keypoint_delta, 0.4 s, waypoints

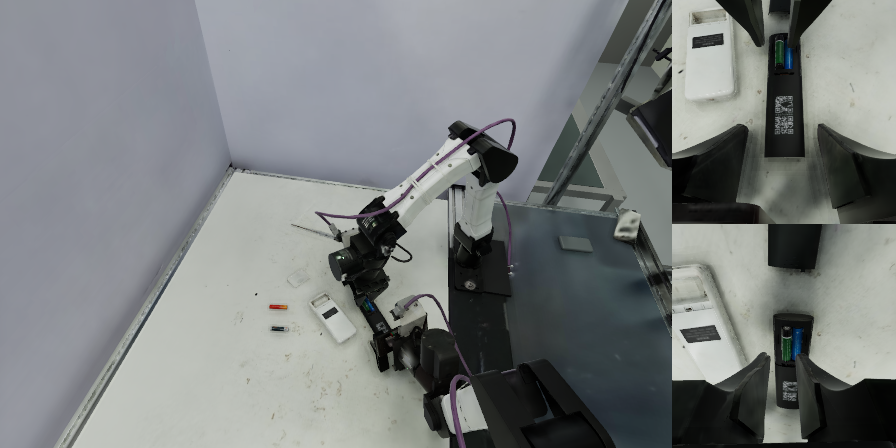R 72 781 495, -14 97 21, 90 3 43, 24. L 123 795 403, -41 36 84, 90 -1 45, 71. Camera 826, 1 73 68, 100 -1 0

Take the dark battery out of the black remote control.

R500499500497500499505500502 L502513501507510498498507495
